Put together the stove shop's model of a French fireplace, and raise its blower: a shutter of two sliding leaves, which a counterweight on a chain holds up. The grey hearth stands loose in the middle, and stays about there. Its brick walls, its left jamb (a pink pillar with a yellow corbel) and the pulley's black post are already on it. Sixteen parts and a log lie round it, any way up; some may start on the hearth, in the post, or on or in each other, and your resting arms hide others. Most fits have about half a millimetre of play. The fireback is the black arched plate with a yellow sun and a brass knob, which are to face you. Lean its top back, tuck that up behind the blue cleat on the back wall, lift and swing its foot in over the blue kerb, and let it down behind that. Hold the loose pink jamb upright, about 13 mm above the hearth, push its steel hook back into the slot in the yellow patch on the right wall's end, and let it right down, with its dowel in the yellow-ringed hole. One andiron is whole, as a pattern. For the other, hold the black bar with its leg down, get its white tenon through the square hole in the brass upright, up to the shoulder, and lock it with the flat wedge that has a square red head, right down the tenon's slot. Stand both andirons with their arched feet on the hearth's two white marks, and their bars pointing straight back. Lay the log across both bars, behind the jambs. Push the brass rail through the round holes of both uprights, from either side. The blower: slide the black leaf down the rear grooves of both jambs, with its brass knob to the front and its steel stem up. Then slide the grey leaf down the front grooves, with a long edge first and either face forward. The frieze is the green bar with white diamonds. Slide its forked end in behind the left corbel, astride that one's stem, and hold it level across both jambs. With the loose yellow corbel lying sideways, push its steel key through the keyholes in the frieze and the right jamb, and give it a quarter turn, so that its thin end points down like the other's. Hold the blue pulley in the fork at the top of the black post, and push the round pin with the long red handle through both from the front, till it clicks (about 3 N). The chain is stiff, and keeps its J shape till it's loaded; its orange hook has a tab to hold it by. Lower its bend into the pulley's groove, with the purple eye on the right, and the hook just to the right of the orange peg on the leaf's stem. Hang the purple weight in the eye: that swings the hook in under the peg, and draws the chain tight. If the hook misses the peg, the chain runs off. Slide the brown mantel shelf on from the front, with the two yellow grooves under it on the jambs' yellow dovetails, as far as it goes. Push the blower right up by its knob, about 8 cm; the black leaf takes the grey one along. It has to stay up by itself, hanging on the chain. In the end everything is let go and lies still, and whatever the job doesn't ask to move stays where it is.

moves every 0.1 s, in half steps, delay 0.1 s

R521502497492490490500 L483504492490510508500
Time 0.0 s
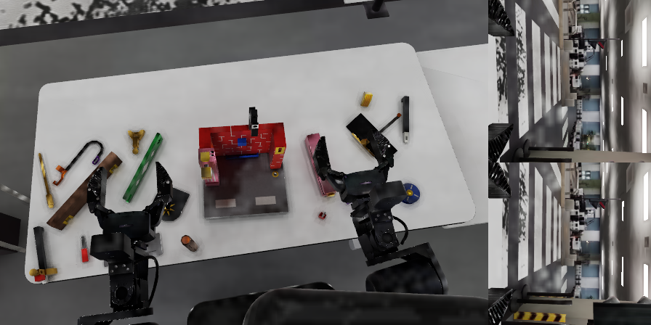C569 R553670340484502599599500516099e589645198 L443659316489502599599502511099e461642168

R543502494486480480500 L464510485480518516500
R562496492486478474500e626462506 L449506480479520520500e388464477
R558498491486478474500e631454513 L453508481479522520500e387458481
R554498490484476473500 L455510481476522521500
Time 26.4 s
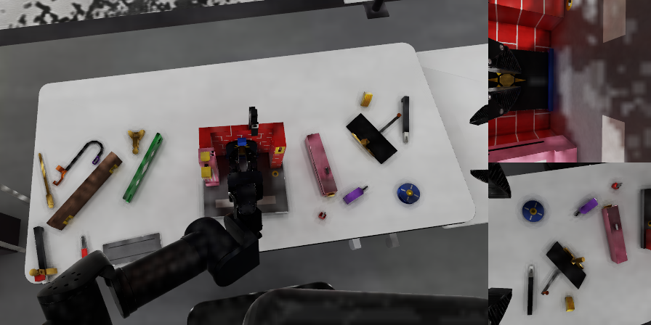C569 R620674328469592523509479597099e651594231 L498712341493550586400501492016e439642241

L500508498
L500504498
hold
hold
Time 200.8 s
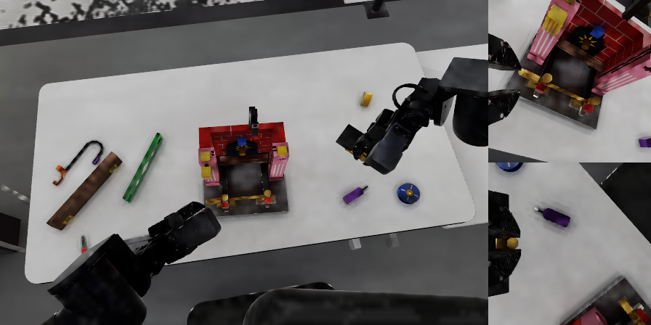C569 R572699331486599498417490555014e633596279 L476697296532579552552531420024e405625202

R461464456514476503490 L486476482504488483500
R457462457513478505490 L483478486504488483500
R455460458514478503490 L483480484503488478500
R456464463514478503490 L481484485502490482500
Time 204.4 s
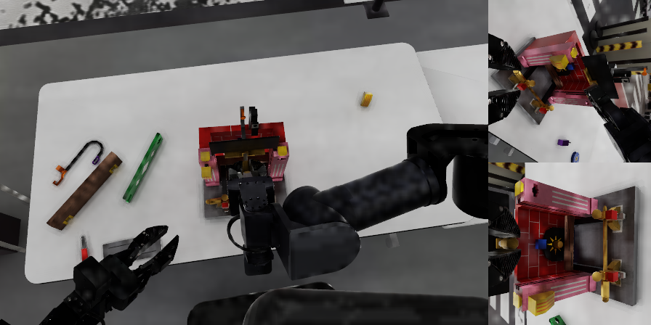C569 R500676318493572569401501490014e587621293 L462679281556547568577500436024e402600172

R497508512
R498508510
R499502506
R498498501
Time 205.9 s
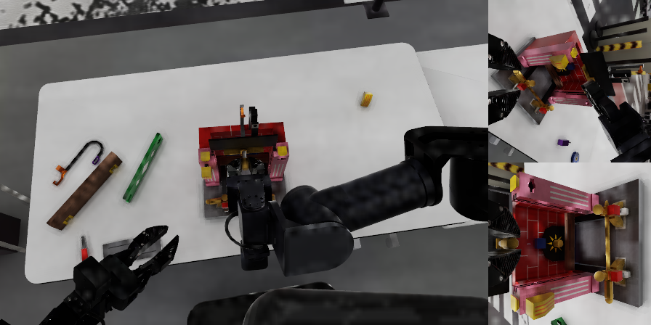C569 R499678321494571570400500491014e587622293 L462679281556547568577500436024e402600172

hold
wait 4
R500504498
R500506498
R500504498
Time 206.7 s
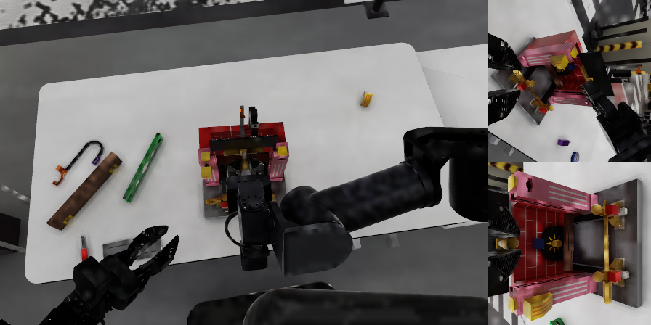C569 R499679321494571570400500491014e586622292 L462679281556547568577500436024e402600172

hold
R500502500
R500506500
R500508500
R500508500
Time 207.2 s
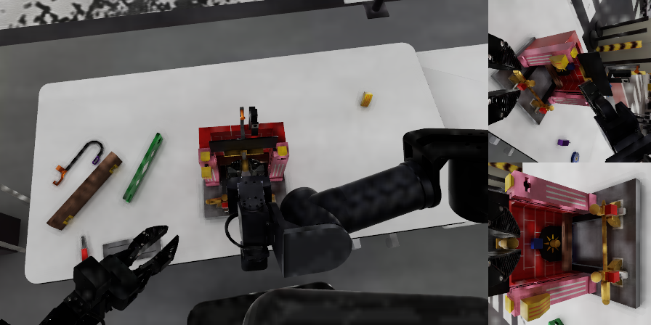C569 R499680321494571570400500491014e586623292 L462679281556547568577500436024e402600172

R500506500
R500508500
R500508500
R500508500
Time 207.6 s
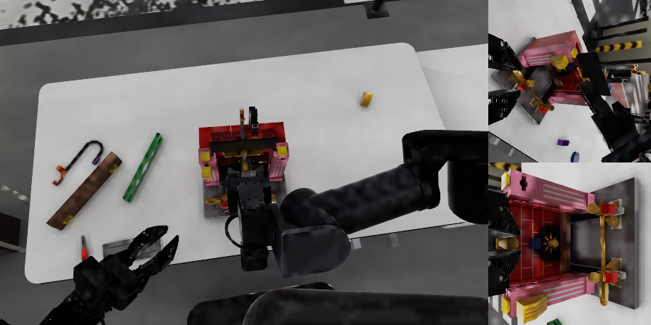C569 R499682321494571570400500491014e586623292 L462679281556547568577500436024e402600172

R498504500
hold
hold
hold
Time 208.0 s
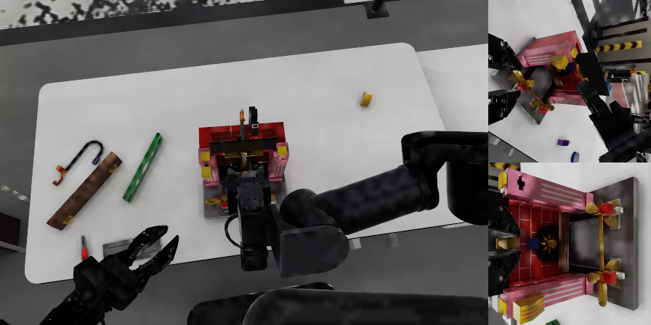C569 R499682321494571570400500491014e586624291 L462679281556547568577500436024e402600172

R500518500
R500536500
R500548500
R500546500
R500546500
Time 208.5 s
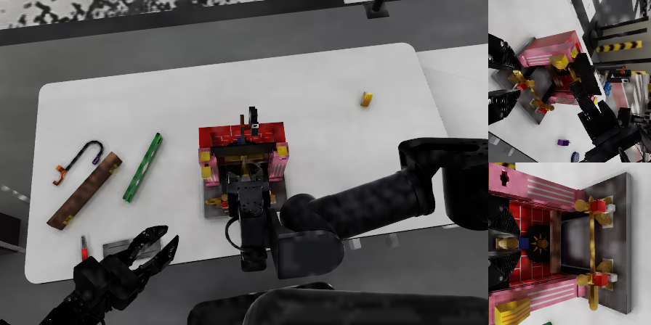C569 R499689321494571570400500491014e586626290 L462679281556547568577500436024e402600172

R500546500
R500546500
R500546500
R500546500
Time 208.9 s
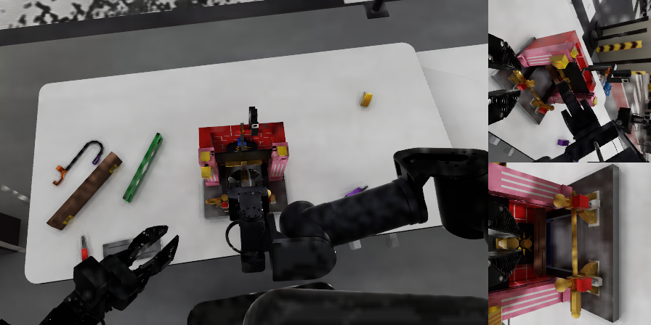C569 R499699321494571570400500491014e584629287 L462679281556547568577500436024e402600172

R500546500e493526476
R500526500e496520481
R500524500
R500526500
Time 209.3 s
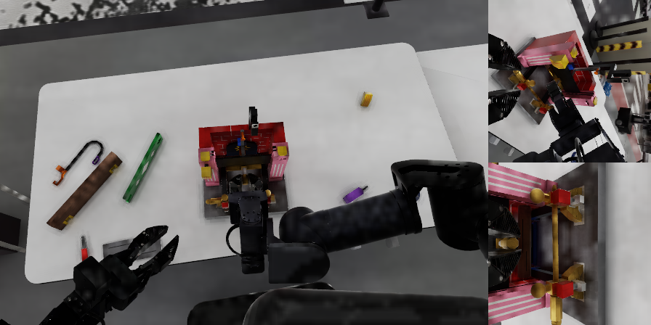C569 R499706321494571570400500491014e583633283 L462679281556547568577500436024e402600172

R500528500
R500516500
R500512500
R500512500
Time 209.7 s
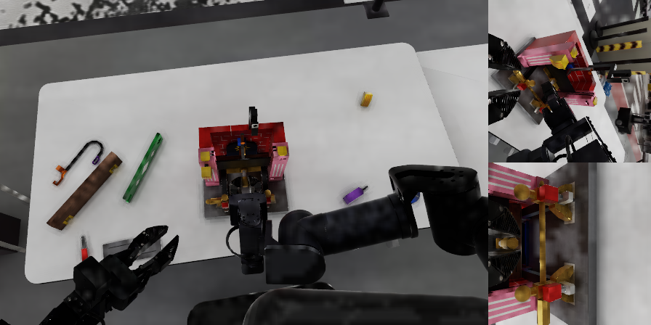C569 R499710321494571570400500491014e582635282 L462679281556547568577500436024e402600172

R500516500500502500490
R500516500
R500516500
R500514500
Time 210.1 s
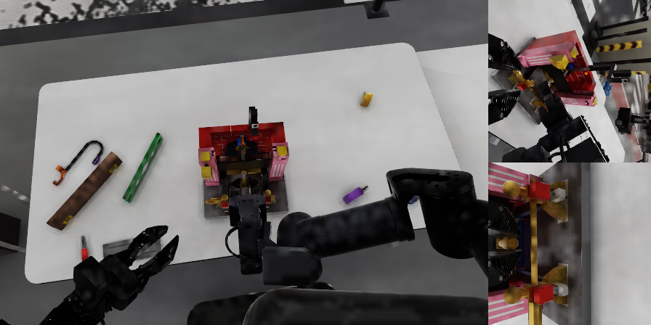C569 R499713321494571570400500492014e581636281 L462679281556547568577500436024e402600172

R500508500
hold
hold
hold
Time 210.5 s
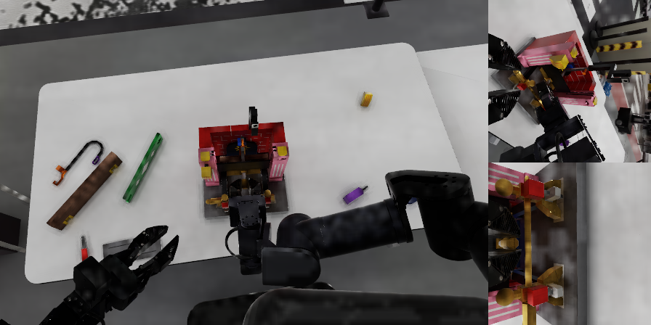C569 R499714321495571570400500492014e581636280 L462679281556547568577500436024e402600172

R500504500
R500508500
R500512500
R500512500
R500506500
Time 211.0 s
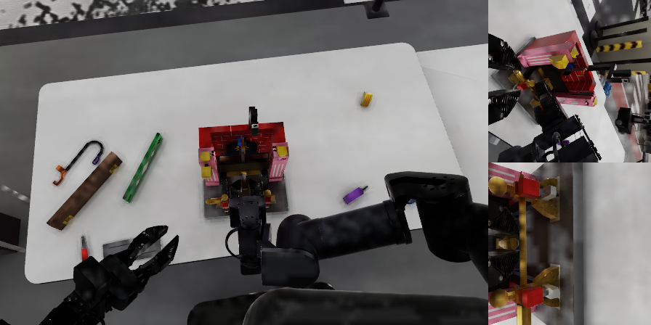C569 R499716321494571570400500492014e581637279 L462679281556547568577500436024e402600172

hold
hold
hold
R502500500500500500514
R502500500500500500509
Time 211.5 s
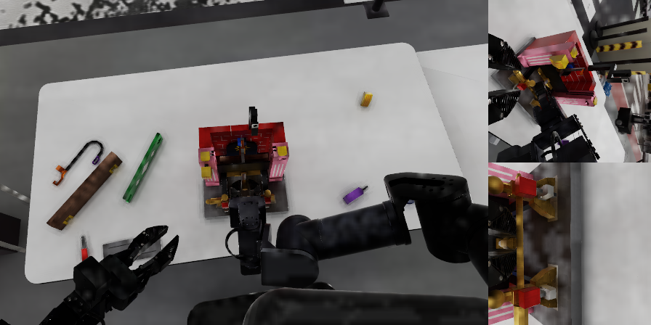C569 R499717321494571570400500492014e580637279 L462679281556547568577500436024e402600172

R500500500500500500507
hold
hold
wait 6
R503482480 L488524516494506509511
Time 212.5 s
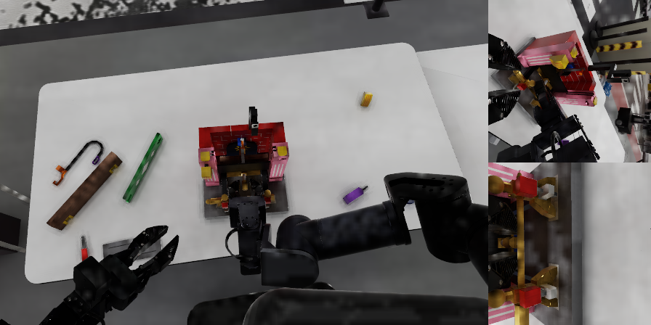C569 R499717321494571570400500492022e581637279 L462679281556547568577500436024e401600173

R505462462 L475548529487512520511
R500464465 L476538531491512519508
R497470477495510511500 L475538527489514520511
R498472481489522520500 L467552525484516525509
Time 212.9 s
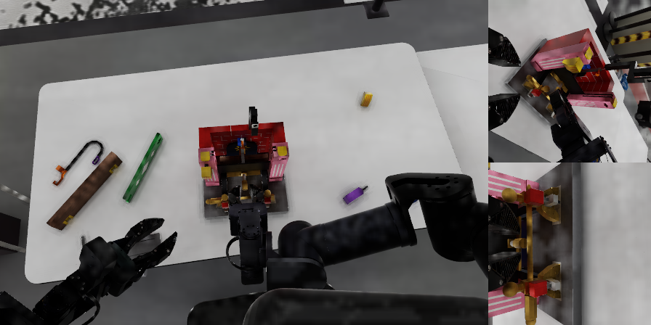C569 R500711315495572570400499494022e582637279 L459687285555558560572503431035e397600182

R499482487492514515500 L474530521491510519506
R499488494492514515500 L476528515492510517510
R503486497489522522500 L469546509486516523509
R502482492486526525500e519518472 L458548512485518529515
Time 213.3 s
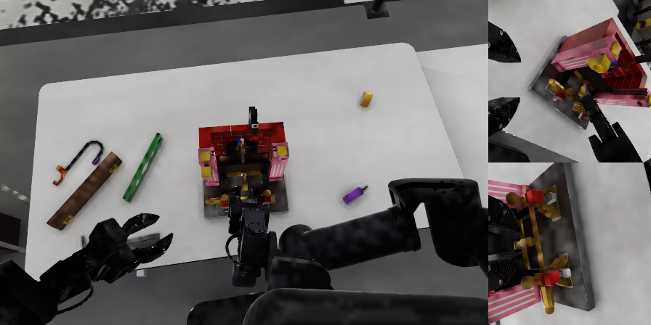C569 R500707313494575566401486507022e585638277 L453696287551571548564507423045e394600191

R506482491486526525500e520518470 L460542511485516527511
R508482492487526528500 L459540507485516527515
R512482493487524528500 L458540502485518527510
R515484489486524525500 L459538500485518527515
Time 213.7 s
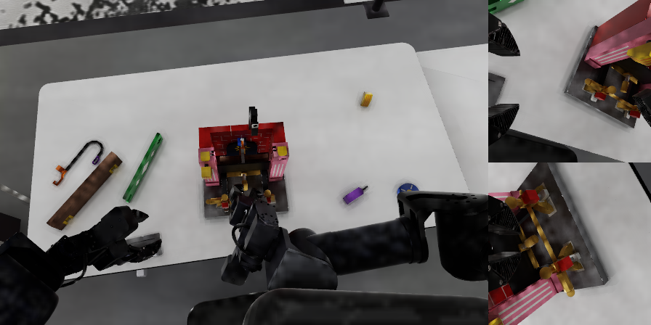C569 R501703312491580560408470526022e589641272 L444706287539586533551509415061e395608197

R517482490487524528500 L457538498483516527511
R517480490487522528500 L456534494483516527509
R521482489485522527500 L453532489483518527500
R521480491487522530500 L451530480483518527500
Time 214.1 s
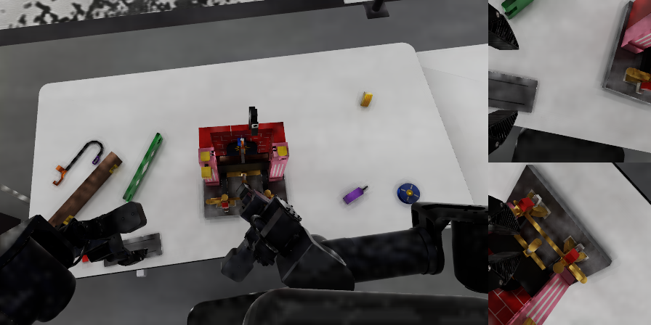C569 R504700310484583554421456544022e595642268 L435714285524596517538507408074e397613203

R525480490487522530500 L447530473483516529500
R528482486487520528500 L444528468483516529500
R528480486487520528500 L444526466483518527500
R528480486485520529500 L468516480490510516500
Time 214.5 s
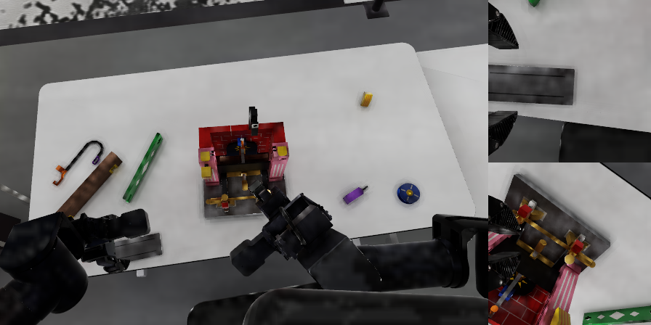C569 R509696308474583549440446559022e603642262 L423719279504600503524501403075e398615207

R528478488485520529500 L493506494
R530478487487520530500e549494450
R530480485487520530500e552490445
R535482484485520529500
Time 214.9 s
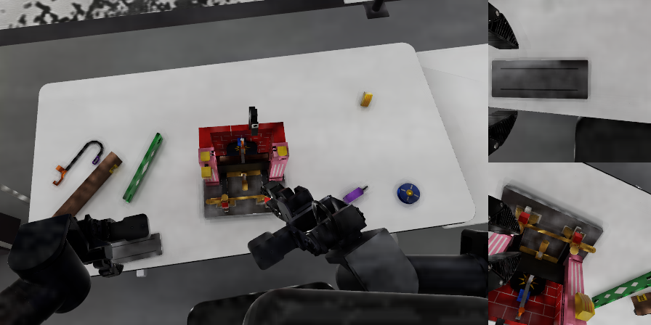C569 R514692305463581545461442572022e613640254 L421721278500600500522500402075e398615209

R534480488485520529500
R534478488485520527500
R532478487487520528500
R532480487487518530500
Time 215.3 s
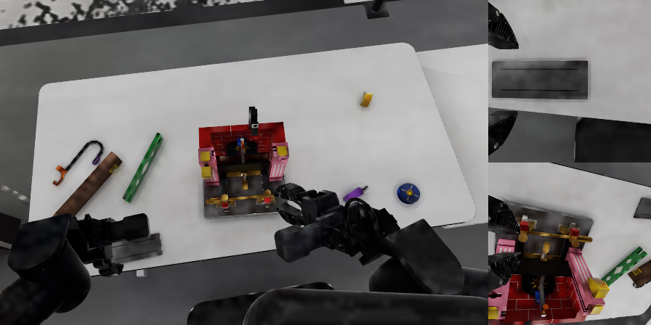C569 R519688302452577542484445582022e624636244 L421721278500600500522500402075e398615209

R536482486485518529500
R539482491485520527500
R537484490486520525500
R540486489486520525500
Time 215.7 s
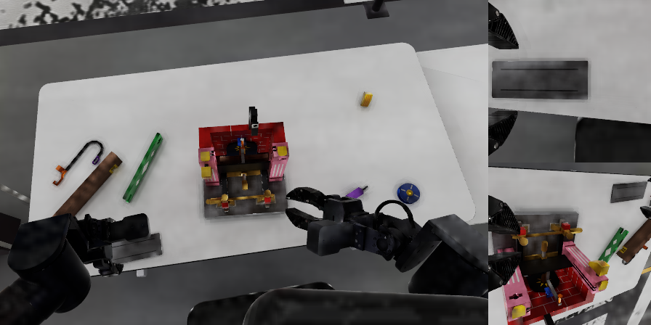C569 R525684299441570541506453588022e632629231 L421721278500600500522500402075e398615209

R542486489485520527500
R546490490483520527500
R547492493484520525500
R549494493484520525500
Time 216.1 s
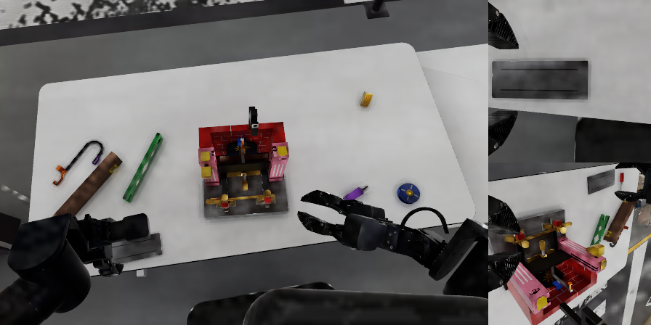C569 R532681297433561542527468591022e637621216 L421721278500600500522500402075e398615209

R549496493484522525500
R549500493486520523500
R541500493487516520500
R536502496488514514500
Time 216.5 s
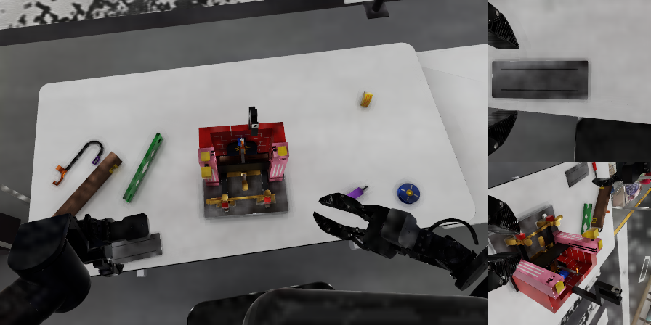C569 R540679295428553545543484589022e635616203 L421721278500600500522500402075e398615209

R521500499496508507500
R515500497496506507500
R515498497494506509500
R519500498494506507500
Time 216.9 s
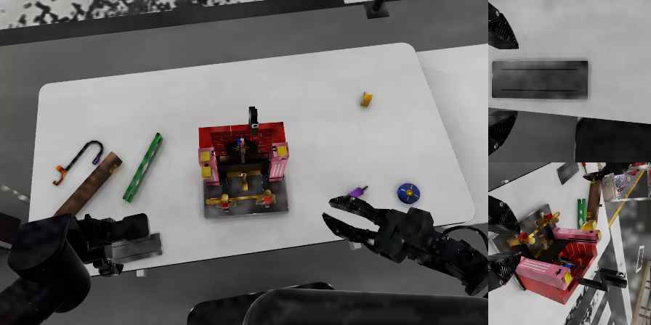C569 R544679295427550547550492586022e634615198 L421721278500600500522500402075e398615209

R516500500496506507500
R517500498496506509500
R517500498494506509500
R513500499497504503500
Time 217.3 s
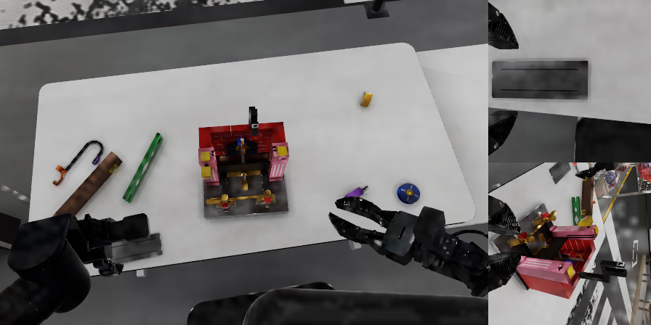C569 R547679294426547548554498584022e632614195 L421721278500600500522500402075e398615209

R504498501
hold
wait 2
L498518501
L498532501
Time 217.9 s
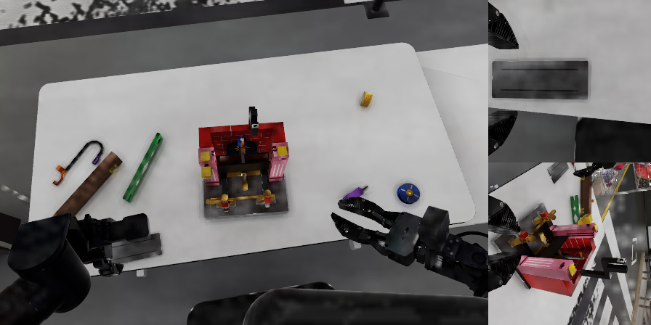C569 R548679294426546548554500584022e632614194 L421721278500600500522500402075e398616209

L500534498
L502526500
L502522500
L502514500
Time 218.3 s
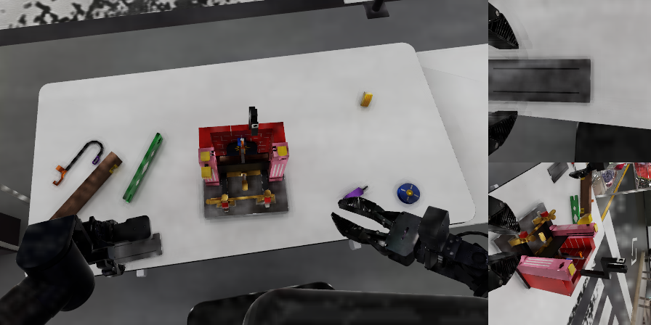C569 R548678294426546549555499584022e632614194 L421727278500600499522500402075e400619209

L500512500
L501514502
L502516500
L502516500
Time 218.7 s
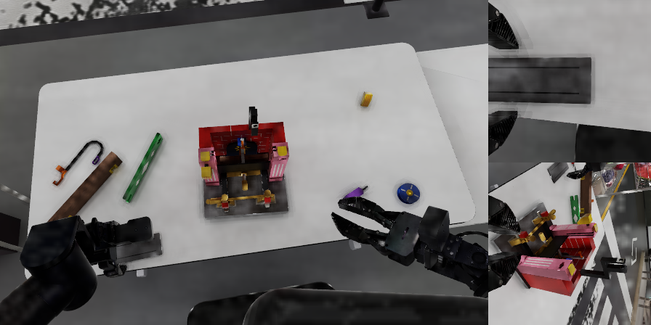C569 R548678294426546549555499584022e632614194 L420730278500600499522499402075e401620210

L502510500
L504506501500500500460
L501502502502500500460
L501500502500500498460
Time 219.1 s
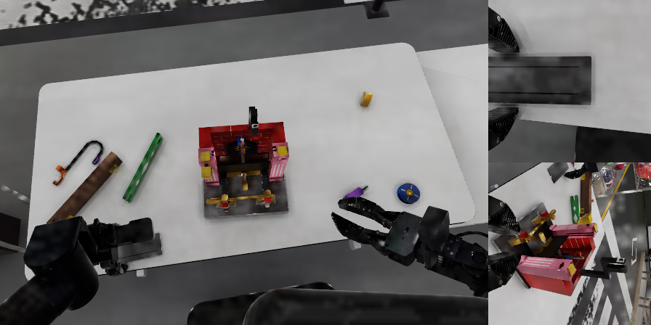C569 R548678294426546549555499584022e632614194 L421732278500600499522499402063e402621210

L500498500502502499460
L500496500502500500460
L502498499500500500460
hold
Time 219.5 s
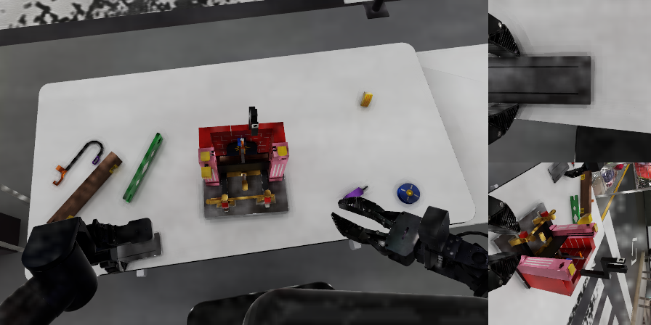C569 R548678294426546549555499584022e632614194 L420731278500600500522500402057e401620210

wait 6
L500478500
L502458500
L515438516508502500490
L533426526515504497490
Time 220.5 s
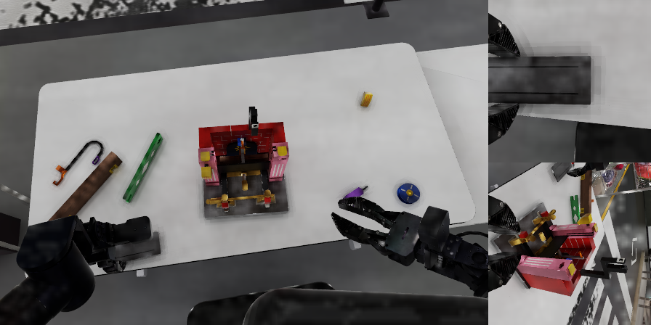C569 R548678294426546549555499584022e632614194 L421726278500600501522501402057e400618209

L554426542526508494490
L564432552533510491490
L570432550533510491490
L568430549534508494490
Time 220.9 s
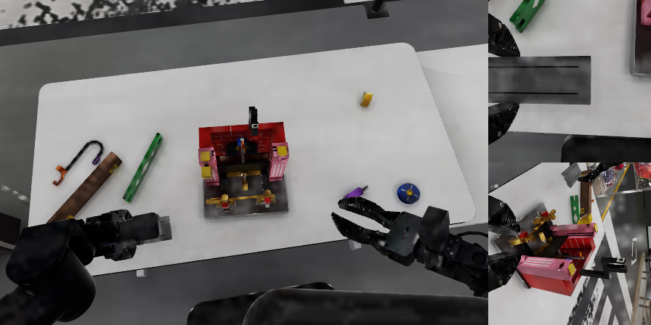C569 R548678294426546549555499584022e632614194 L432711288505598520517519403057e397613206

L569428547537508492490
L568428543537508492490
L564430540536506494490
L564430540536506496490
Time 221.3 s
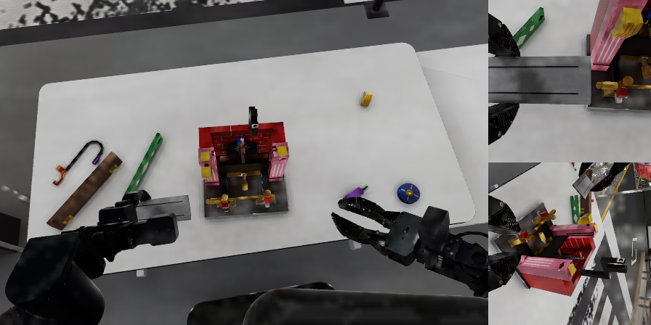C569 R548678294426546549555499584022e632614194 L445696298510589545513544411057e397612203

L567434539536504496490
L567436537538504497490
L568444533535504498490
L566448534535504500490
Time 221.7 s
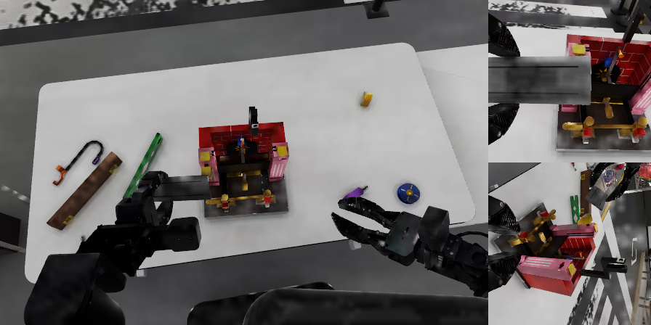C569 R548678294426546549555499584022e632614194 L458682308513572568511567427057e399617202

L567452537536504503490
L565456536536502503490
L564466534534500504490
L558472532534498506490
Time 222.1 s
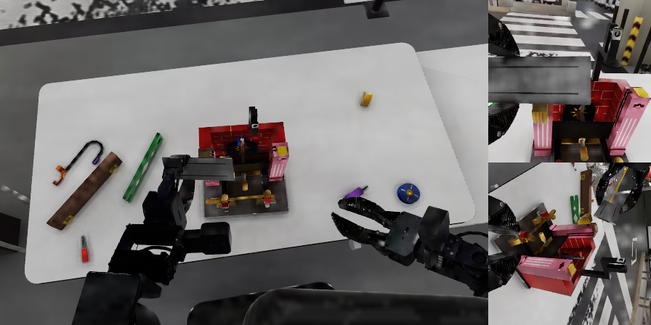C569 R548678294426546549555499584022e632614194 L471671316513551585508585448057e407628204

L537488517520500503490e539538501
L536496515520498503490e546540499
L541486524531492507490
L555500519531490507490
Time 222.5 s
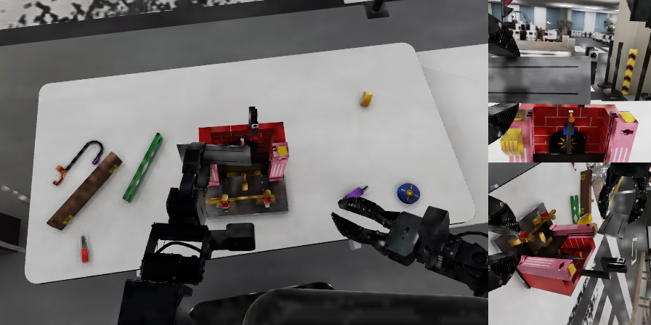C569 R548678294426546549555499584022e632614194 L479666322509532594506594467057e417638205

L549508518531488507490
L542512514531484507490
L535520508525484508490
L524522504515490506490
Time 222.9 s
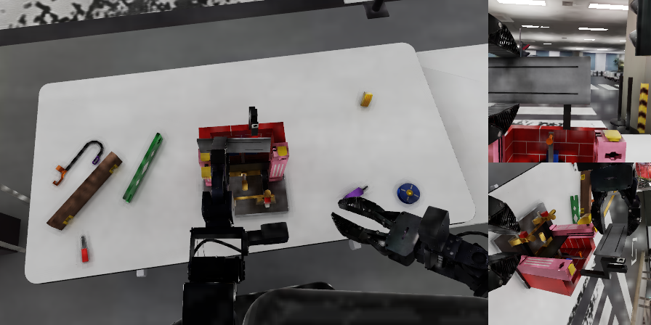C569 R548678294426546549555499584022e632614194 L489665326498508600503600492057e434648207

L511522507507494504490
L502520509504496501490
L500516508504496501490
L500514508
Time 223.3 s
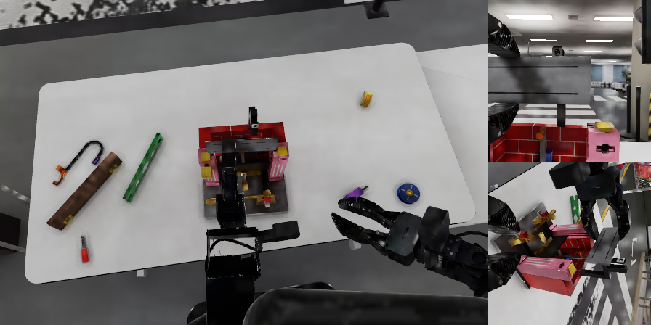C569 R548678294426546549555499584022e632614194 L491668327494502600501600498057e443651207

L502514509502498500490
L502512509
L502512509504498501490
L501506506
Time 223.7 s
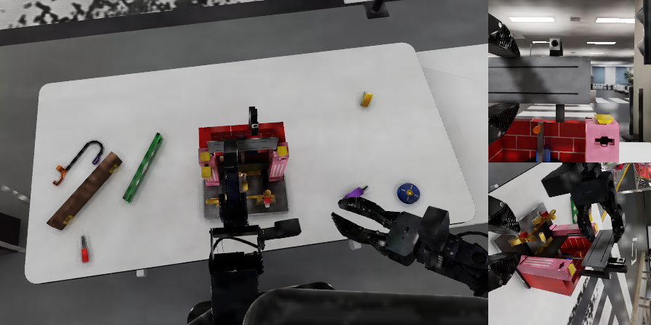C569 R548678294426546549555499584022e632614194 L492671329492500600501600500057e445652208

hold
hold
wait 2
L500504500
L500510500
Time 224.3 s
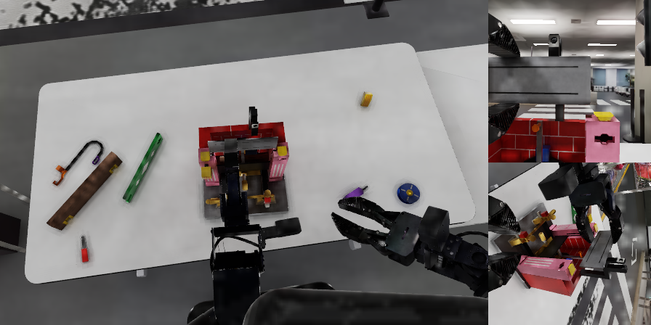C569 R548678294426546549555499584022e632614194 L492672329492499600501600501057e447652208

L500510500
L500512500
L502514500498500500490
L502512499
